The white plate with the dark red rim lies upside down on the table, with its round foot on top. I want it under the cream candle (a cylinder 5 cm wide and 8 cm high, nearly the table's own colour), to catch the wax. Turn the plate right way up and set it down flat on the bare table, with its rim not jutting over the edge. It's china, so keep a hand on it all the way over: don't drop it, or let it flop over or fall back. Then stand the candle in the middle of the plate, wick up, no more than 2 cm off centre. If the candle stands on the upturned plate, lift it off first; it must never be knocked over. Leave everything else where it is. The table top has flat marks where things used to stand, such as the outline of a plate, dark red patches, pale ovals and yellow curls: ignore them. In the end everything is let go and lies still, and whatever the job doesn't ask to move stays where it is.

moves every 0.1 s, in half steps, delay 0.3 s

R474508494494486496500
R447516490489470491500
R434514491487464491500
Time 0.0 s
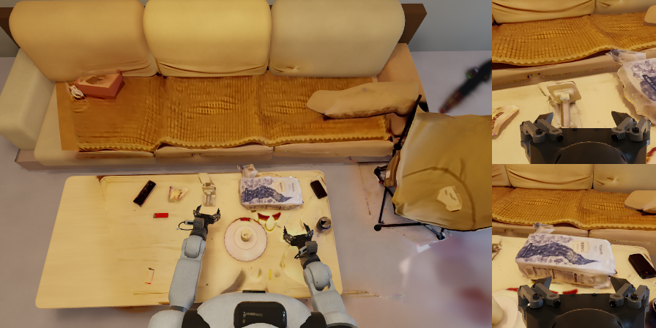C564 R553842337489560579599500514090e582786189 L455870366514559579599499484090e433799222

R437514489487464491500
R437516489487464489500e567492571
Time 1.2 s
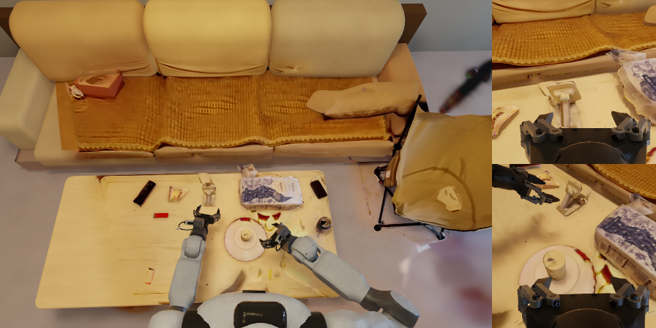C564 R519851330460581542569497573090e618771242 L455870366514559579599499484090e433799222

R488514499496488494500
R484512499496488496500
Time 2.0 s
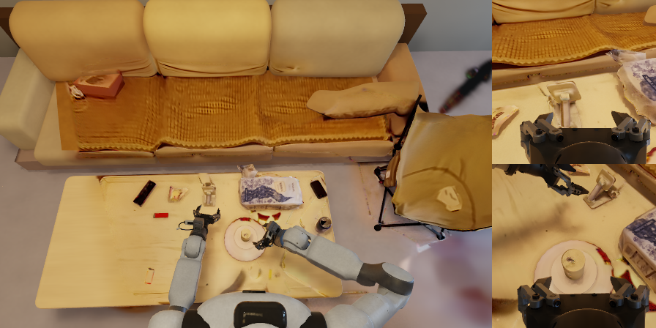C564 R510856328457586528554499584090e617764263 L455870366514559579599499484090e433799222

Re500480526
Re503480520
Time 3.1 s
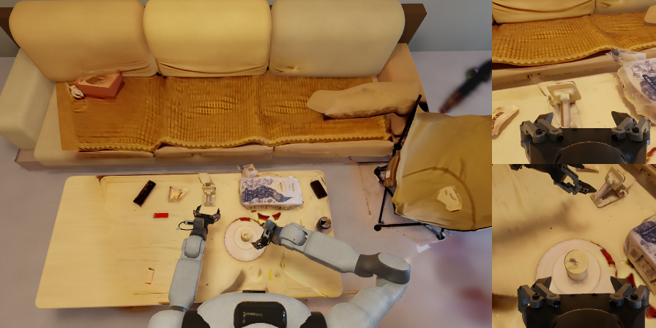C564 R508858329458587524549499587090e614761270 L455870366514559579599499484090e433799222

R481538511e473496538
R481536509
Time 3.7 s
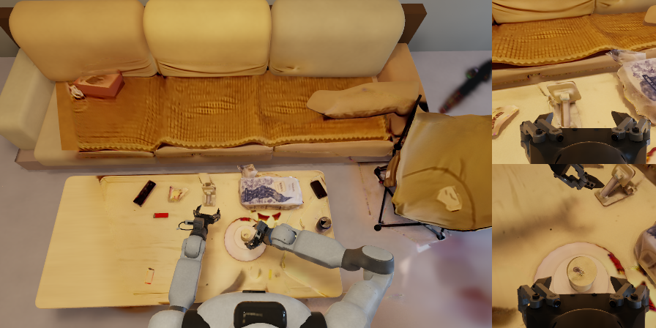C564 R500869331457587524549500587090e606764277 L455870366514559579599499484090e433799222

R494514506
R496514506
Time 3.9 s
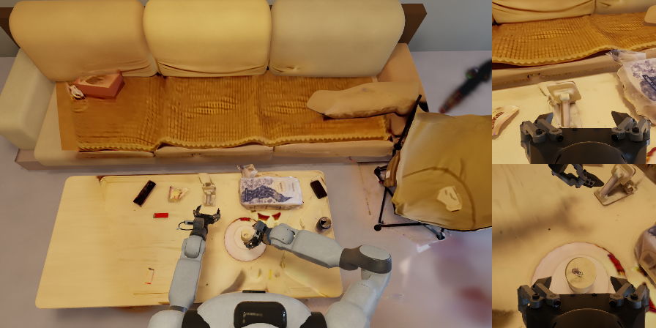C564 R499871331457587524549500587090e605765278 L455870366514559579599499484090e433799222

R494514504
R492514501e487492519
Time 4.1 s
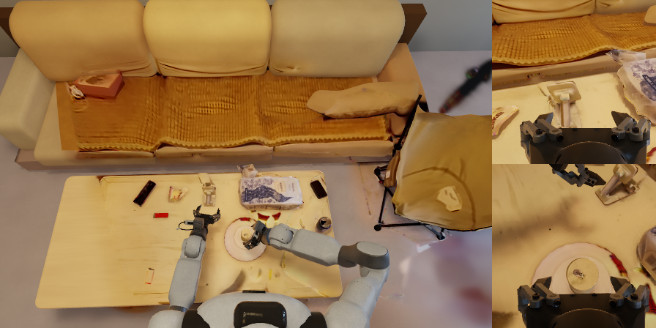C564 R499872331458587524549500587090e604764280 L455870366514559579599499484090e433799222

R492510499e488488523
R498504504
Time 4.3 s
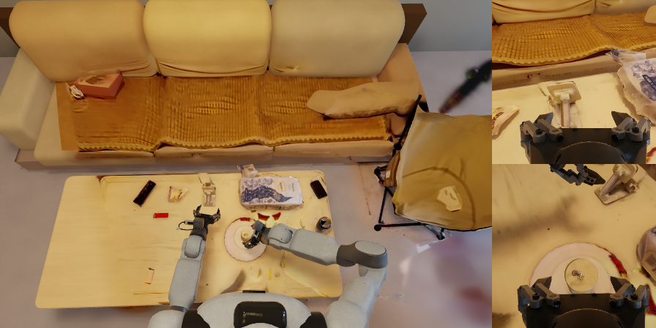C564 R498874332458587525549499587090e603764281 L455870366514559579599499484090e433799222

hold
hold
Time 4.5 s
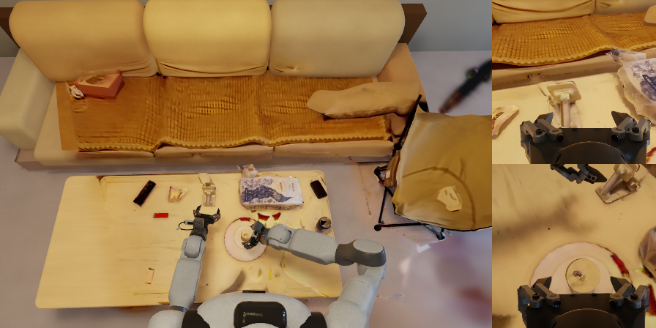C564 R497875332457587524549500587090e601763283 L455870366514559579599499484090e433799222

hold
hold
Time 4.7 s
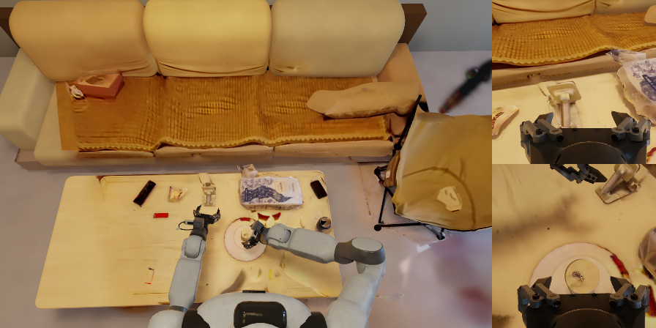C564 R498875332458587524549500587090e601763284 L455870366514559579599499484090e433799222

R498498500500500500460
R498498500500500500460
R500500500500500500460
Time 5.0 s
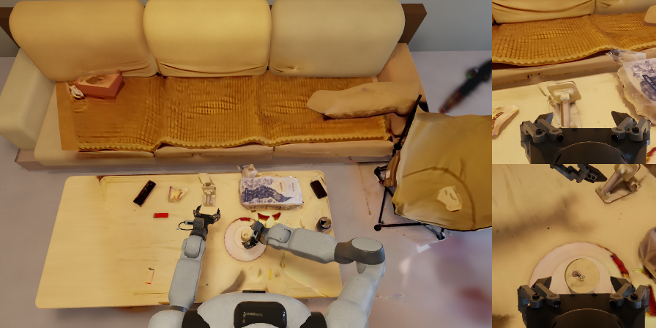C564 R497875332458587524549500587090e601763284 L455870366514559579599499484090e433799222

R500500500500500500479
R500500498500500500490
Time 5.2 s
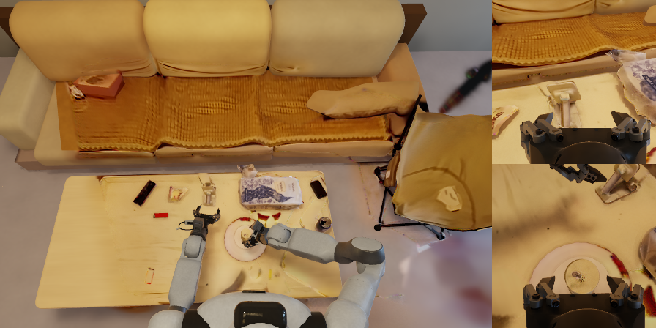C564 R497875332458587524549500587070e601763284 L455870366514559579599499484090e433799222

R500500498500500500490
R500500500500500500490
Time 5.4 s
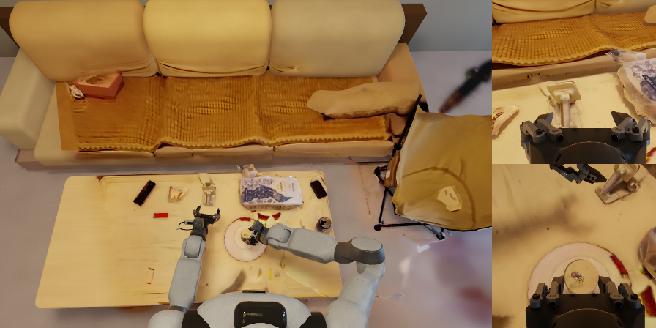C564 R497875332458587524549499587050e601763284 L455870366514559579599499484090e433799222

R507474488
R516446479
R511454489
R516474477 L521502493498504502492e469494508
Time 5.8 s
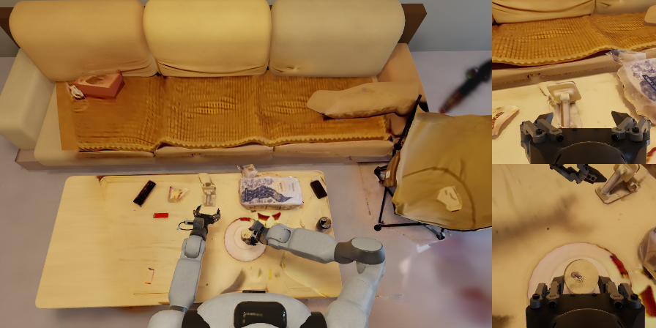C564 R498875332458587524549500587050e602762284 L455870366514559579599499484090e433799222

R535486454e537468487 L543502487494508504492e465494512
R548490441e545462481 L557502486494512504494
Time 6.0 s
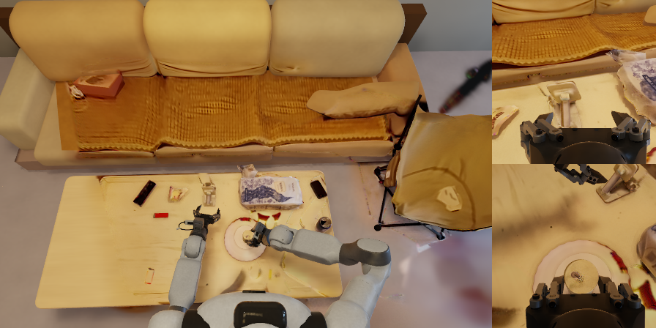C564 R500870329458588524549500587050e605760282 L455870366514559579599499484090e432799222

R544492441 L565498487494514504488
R540494443 L565502483492514505489
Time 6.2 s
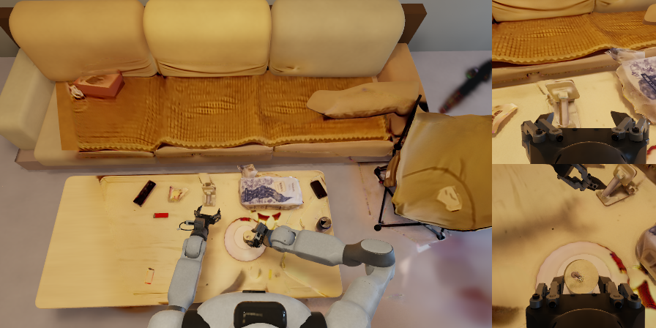C564 R502868327458587525549499587050e608758281 L457871365514561578599499483086e430798223

R542498441 L571498485492514503492e486498521
R542500441 L575500485492514503487e484498527
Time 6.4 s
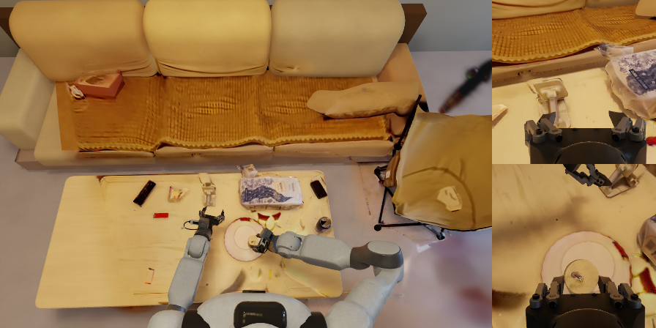C564 R507867321458587524549499587050e612754279 L463871363516563576598500479081e429798224

R542500443 L573502485492516505489
R536500450 L571504485492514503493
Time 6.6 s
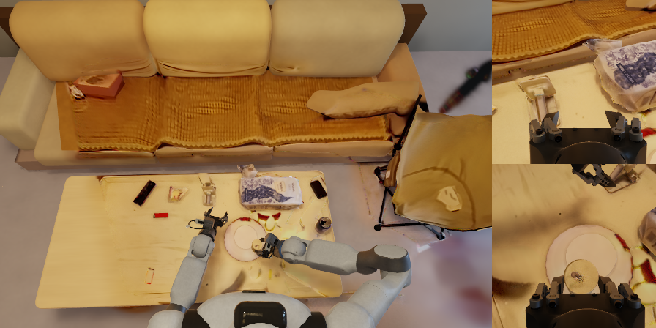C564 R511867316458587525549499587050e616752275 L469872361519566573597501474072e428798225

R529500458 L571504487492512503488
R522500467 L575506485492514503489e497500538
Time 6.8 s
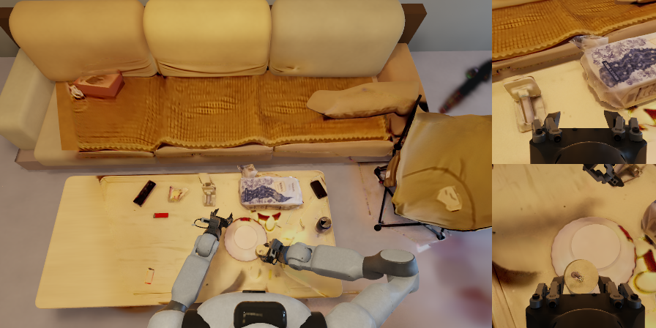C564 R516867310458587525549499587050e620750271 L476872360521569570595502470065e427798227

R520500471 L569508485492514503492e489496541
R511500483 L563512486492514505492
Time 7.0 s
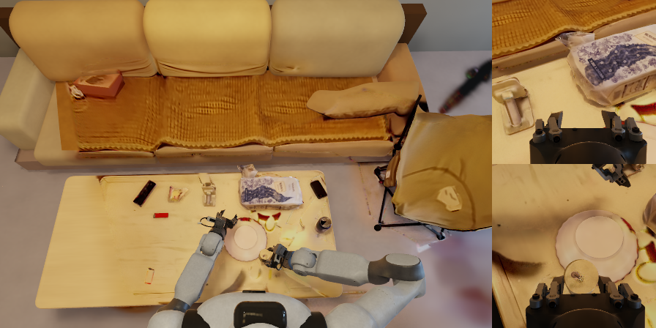C564 R520867305458587524549499587050e623749268 L482873358523571566594502465060e428798230

R502498494 L569516487492514505493
L569514489492514505495
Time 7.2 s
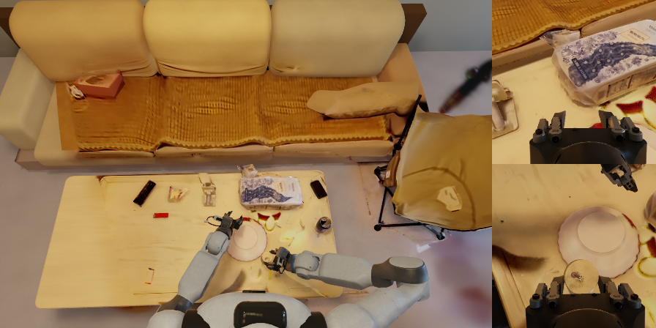C564 R522867302458587524549499587050e625748266 L490873356526573563592501461051e428798233

L567520491492514505500e506496557
L567524495492514505500e505492567
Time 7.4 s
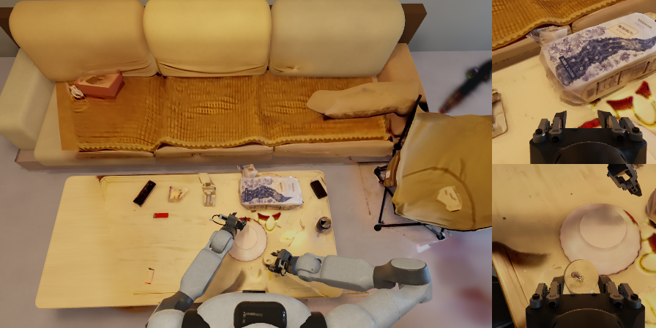C564 R523867301458588524549500587050e625747265 L496875355527576559590502457047e429798236

Re497494510 L558526496492514505500
Re497492510 L552532502492512505500
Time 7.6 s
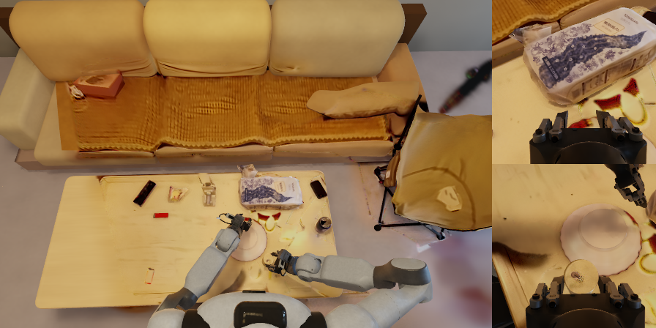C564 R523867301458587524549500587050e625747265 L503876353528578556588502453044e431798241

L546536505492512503500
L534534506494510504500e510486561
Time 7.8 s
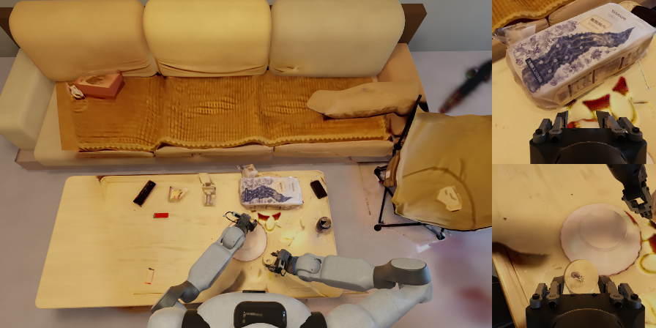C564 R523867301458587524549500587050e625747265 L509878353530580552586502448044e432798247

L524528506496508504500e500482556
L510516505498506506500
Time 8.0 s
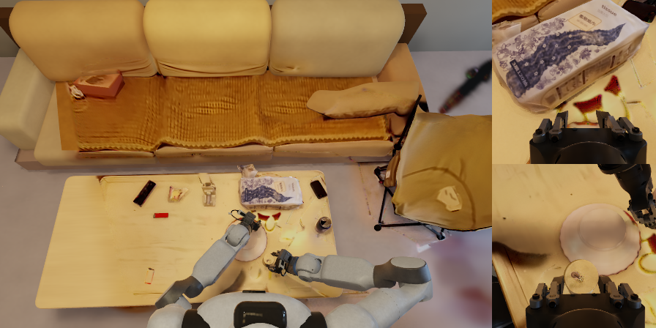C564 R523867301458587524549499587050e625746266 L515881353531582548583501445044e435797251

L506516506
L508516507498504502500
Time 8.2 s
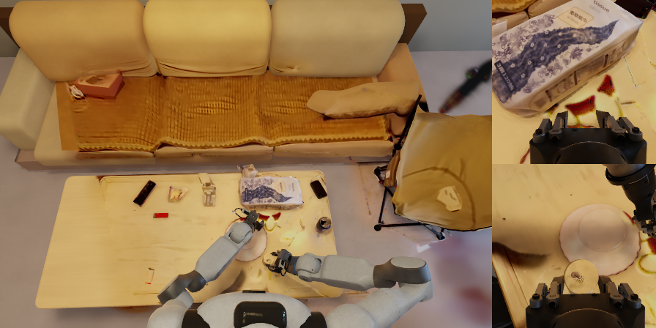C564 R523867301458587524549499587050e625746266 L519885354532583545581500442044e436796257

L508518505496504502500e495484542
L505514508498504502500e491480543
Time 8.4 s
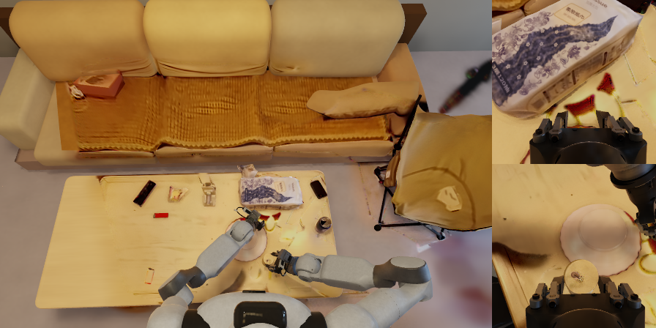C564 R523867301458587524549500587050e625746266 L519886354531584544581501441044e436795260

L499512510500506504500
L500516506
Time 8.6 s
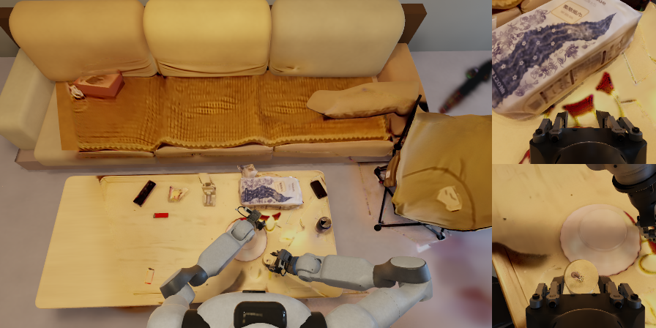C564 R523867301458587524549499587050e625746266 L520888354532585543580500440044e437794262

L504514504
L508508503498502500500e498486530
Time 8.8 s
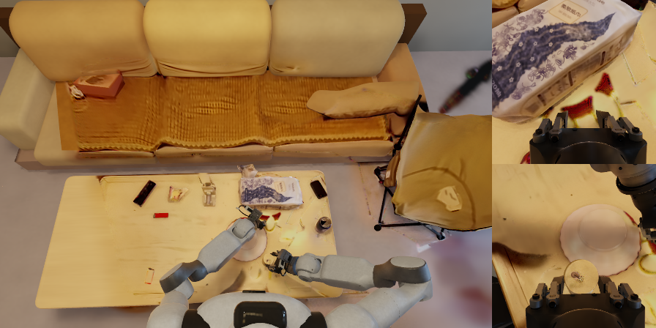C564 R523867301458587524549499587050e625746266 L521889355532585542579500439044e436793266

L504504502e492486528
L493500508
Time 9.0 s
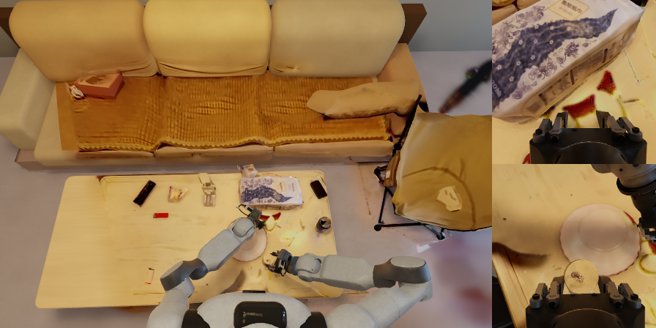C564 R523867301458587524549499587050e625746266 L520890356532585541579500439044e437792268

L496502500
hold
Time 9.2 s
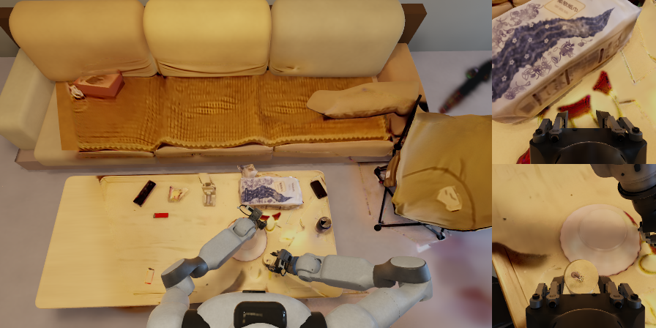C564 R523867301458587524549499587050e625746266 L522891355533586540579499438044e437791270

hold
hold
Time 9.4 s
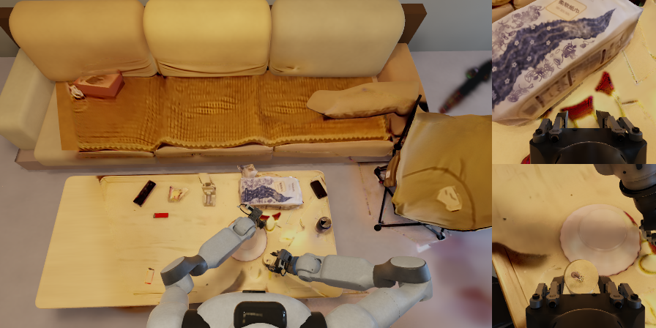C564 R523867301458587524549499587050e625746266 L521891356532586540578500438044e437790271

L494512498
L490524495
L487534491
L489534489
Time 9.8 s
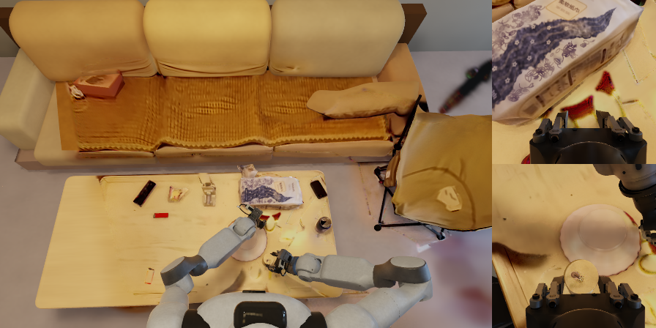C564 R523867301458587524549499587050e625746266 L521891356532586540578500438044e437790271

L489524483e489494509
L487516479e479492507
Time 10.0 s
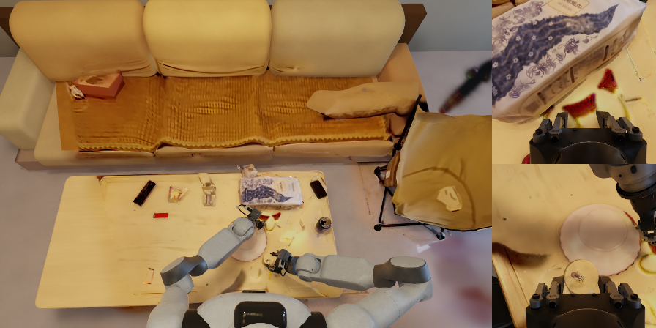C564 R523867301458587524549499587050e625746266 L520894356532586541578500438044e437790271

L474506472
L470498464
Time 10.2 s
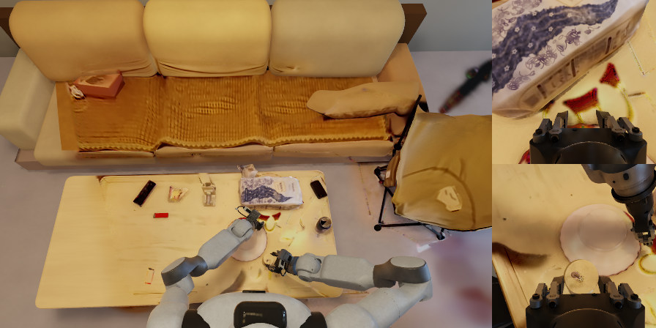C564 R523867301458587524549499587050e625746266 L519897355532586540579499438044e436790271

L462500447
L456504439
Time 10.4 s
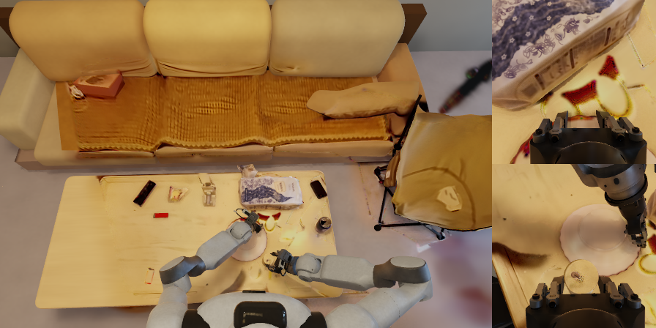C564 R523867301458587524549499587050e625746266 L517898352532586540579500438044e434790271

L456506441e444494476
L458506441496498504500e449488484
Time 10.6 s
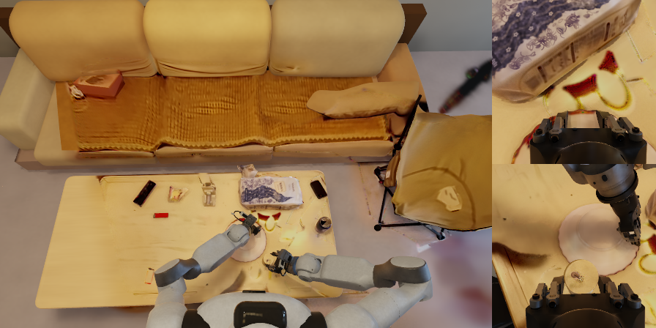C564 R523867301458587524549499587050e625746266 L514897349532585541578500438044e429790268

L454506437493500508500
L460508439491502507500
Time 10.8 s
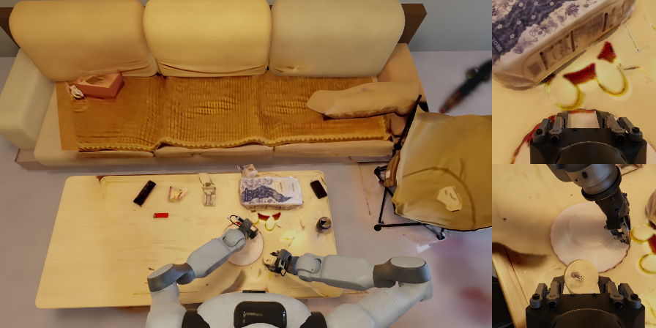C564 R523867301458587524549499587050e625746266 L510897344532585541579500438044e423790265

L456510437491502507500
L453508434489502507500
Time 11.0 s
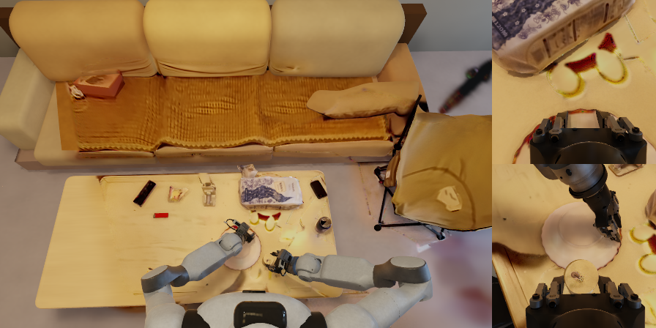C564 R523867301458587524549499587050e625746266 L505897339531586541579500439044e418789263

L454508437490500505500e457482489
L454508439492500505500e458480493
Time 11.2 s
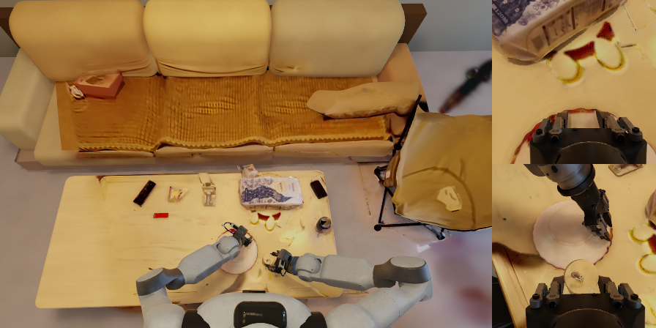C564 R523867301458587524549499587050e625746266 L502897334529587539579501439044e414788261

L452506436491502507500
L456506441491502507500
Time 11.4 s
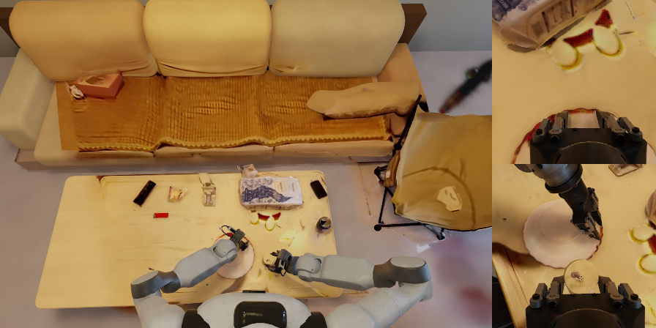C564 R523867301458587524549499587050e625746266 L497897329527589536579500439044e410787259

L456508439491502507500
L455506435491500507500e462476495
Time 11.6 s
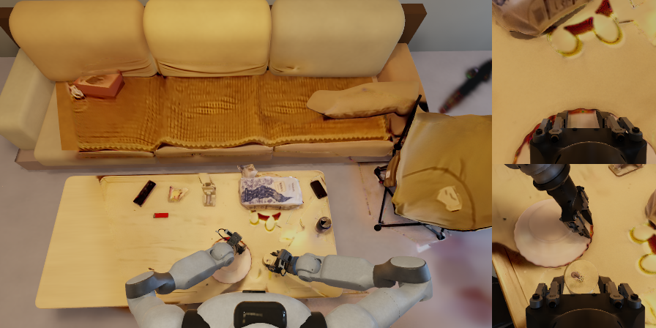C564 R523867301458587524549499587050e625746266 L493897324526590534579500439044e406785258

L456508439491500507500e464474501
L456506439491502507500
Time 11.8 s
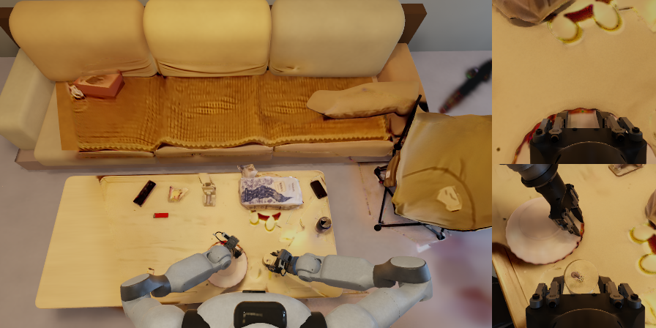C564 R523867301458587524549499587050e625746266 L489897319524592532579501438044e403783257

L452504438491502507500
L463506451494502506500
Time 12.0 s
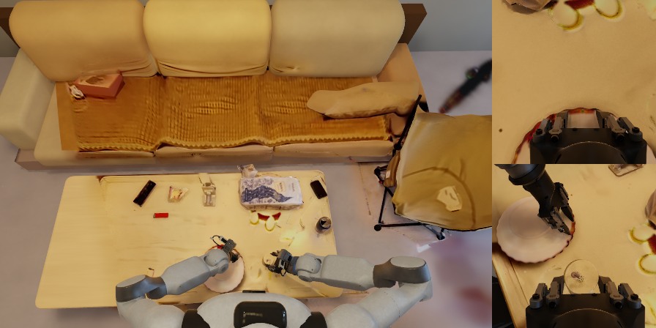C564 R523867301458587524549499587050e625746266 L484897313522593530579501439044e399781256

L467506454e474476504
L465504451e470472506
